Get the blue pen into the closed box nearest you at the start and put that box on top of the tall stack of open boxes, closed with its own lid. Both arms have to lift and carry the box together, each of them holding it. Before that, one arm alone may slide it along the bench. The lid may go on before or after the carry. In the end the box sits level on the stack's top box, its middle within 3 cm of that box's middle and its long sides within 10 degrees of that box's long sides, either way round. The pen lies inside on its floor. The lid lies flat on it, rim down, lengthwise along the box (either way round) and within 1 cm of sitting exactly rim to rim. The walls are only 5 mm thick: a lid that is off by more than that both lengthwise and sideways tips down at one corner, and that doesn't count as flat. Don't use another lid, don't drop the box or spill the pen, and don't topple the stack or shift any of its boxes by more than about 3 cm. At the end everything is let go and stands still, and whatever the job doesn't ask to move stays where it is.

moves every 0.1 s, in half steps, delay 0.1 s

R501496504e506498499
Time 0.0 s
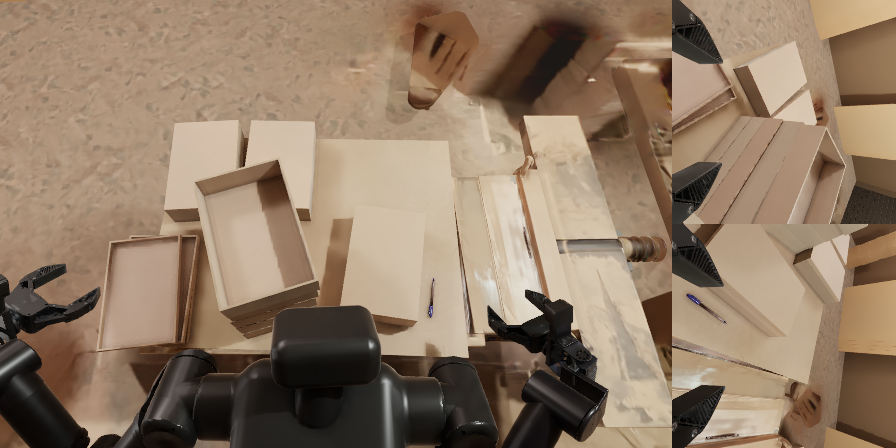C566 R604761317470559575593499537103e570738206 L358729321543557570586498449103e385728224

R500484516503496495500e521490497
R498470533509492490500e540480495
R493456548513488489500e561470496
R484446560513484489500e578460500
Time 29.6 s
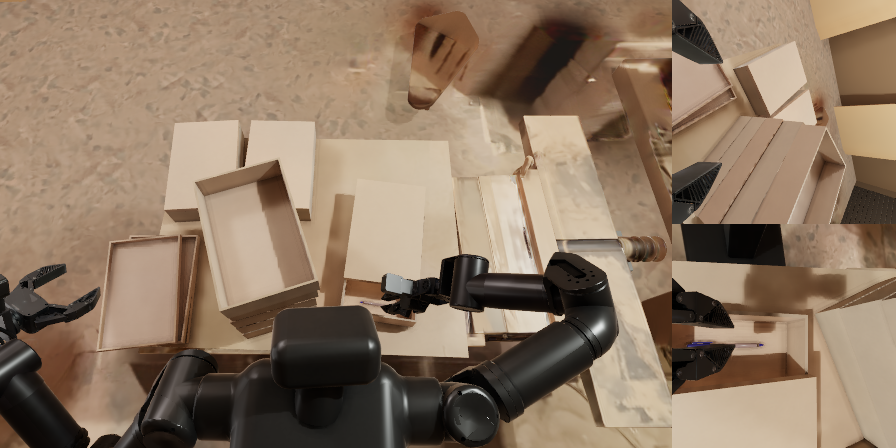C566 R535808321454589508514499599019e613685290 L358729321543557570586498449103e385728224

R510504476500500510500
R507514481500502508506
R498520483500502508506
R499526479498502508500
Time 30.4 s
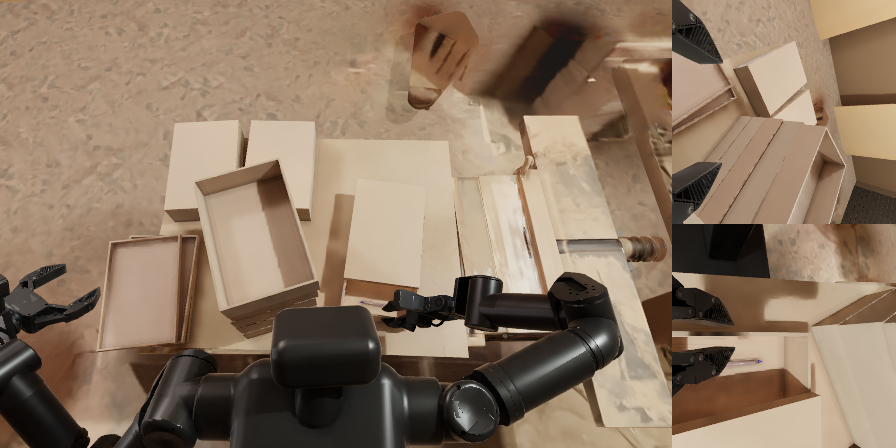C566 R535814315444582509515499599024e615690285 L358729321543557570586498449103e385728224

R488516499
R492514500
R492514500
R492512500
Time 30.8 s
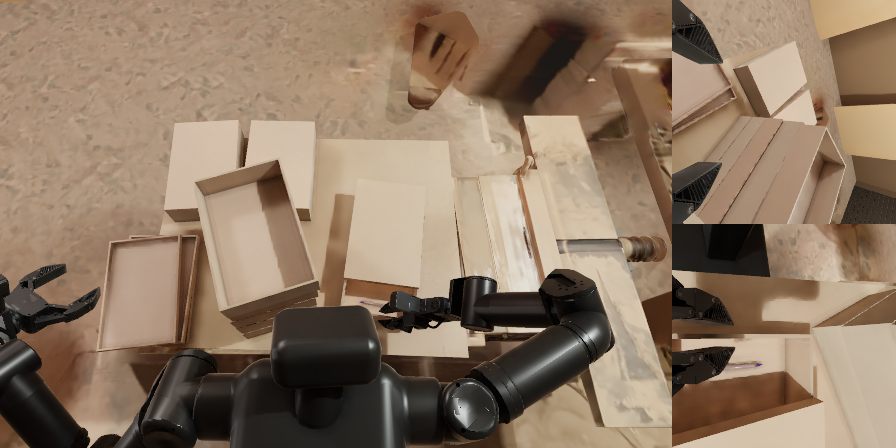C566 R533817314444582509515499599024e613693288 L358729321543557570586498449103e385728224

R492512500
R494510501
R494510501
R496508501
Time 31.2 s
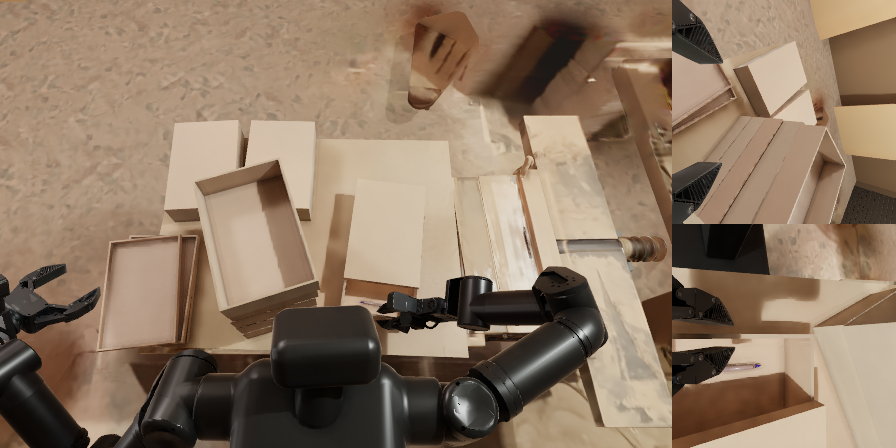C566 R531819315444582509514499599024e612694290 L358729321543557570586498449103e385728224

R496508499
R496508501
R494508501
R496506501
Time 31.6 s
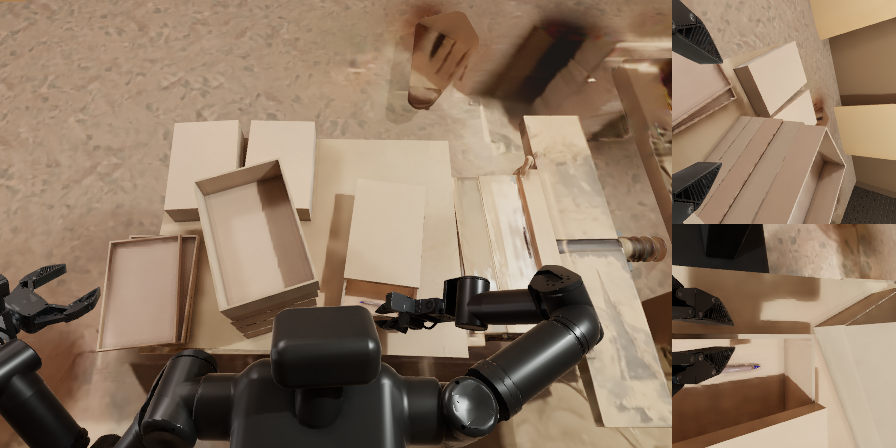C566 R530821315444582509514499599024e610696291 L358729321543557570586498449103e385728224

R496506501
R496508501
R494508501
R494508501
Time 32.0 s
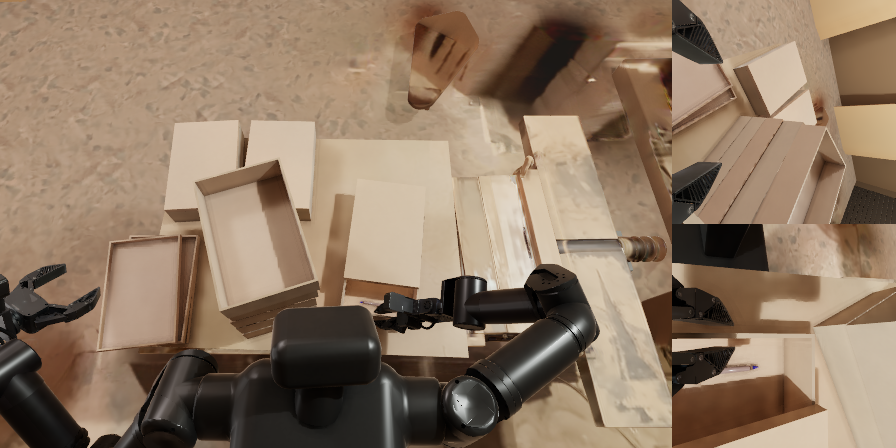C566 R529822315444582509514499599024e609697292 L358729321543557570586498449103e385728224

R496506501
R498504500
hold
hold
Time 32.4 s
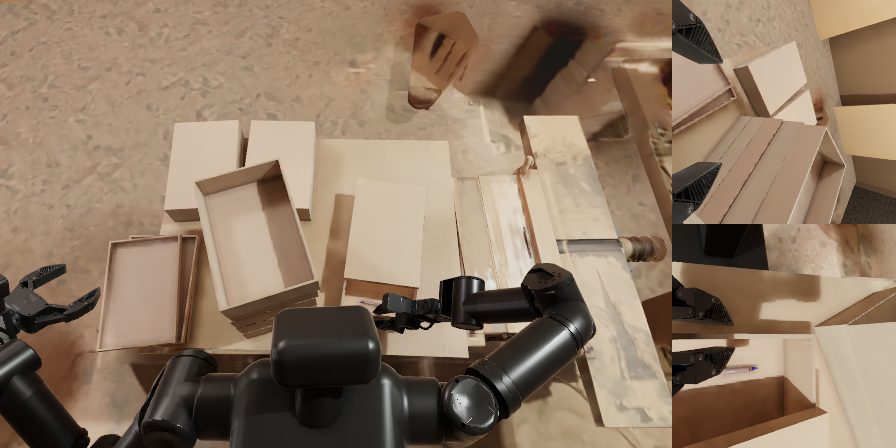C566 R529823315444582509514500599024e609698293 L358729321543557570586498449103e385728224

hold
R500500502500500502475
R500500500500500500475
R502500499500500500484
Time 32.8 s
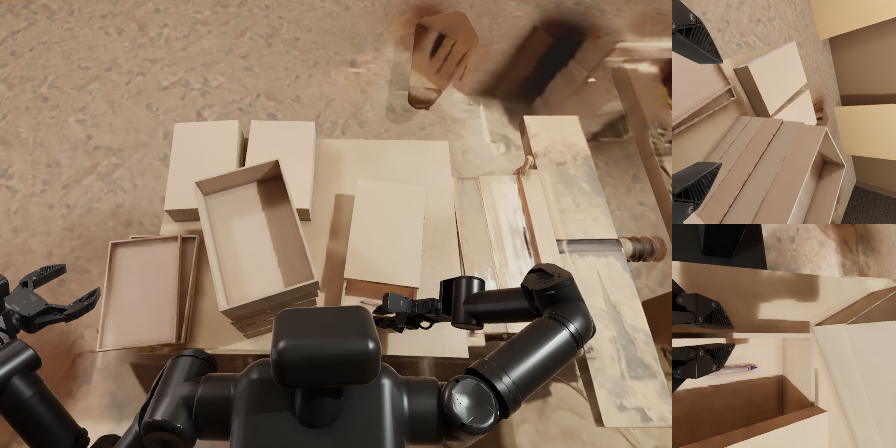C566 R529823315444582509515500599005e609698293 L358729321543557570586498449103e385728224

R500500498500500500495
R500500500500500500495
R500500500500500500495
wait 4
R503500488
R504500476
R504500474
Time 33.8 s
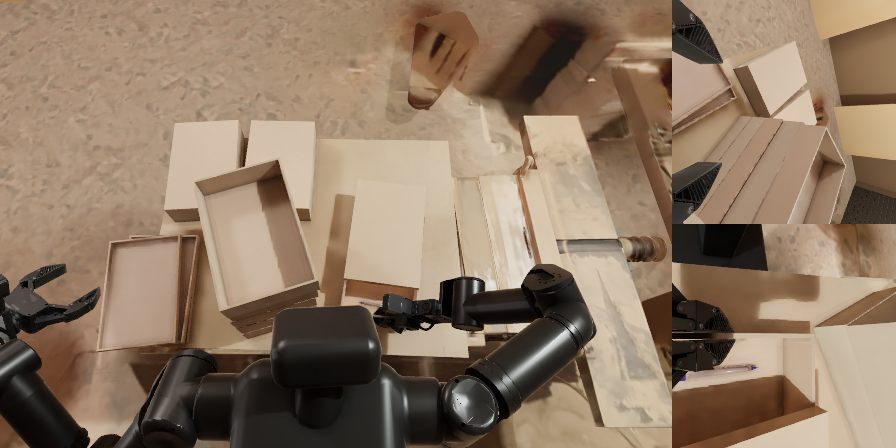C566 R529823314444582509515499599006e609698293 L358729321543557570586498449103e385728224

R504500474
R504500472500498500495
R503500468
R503500468
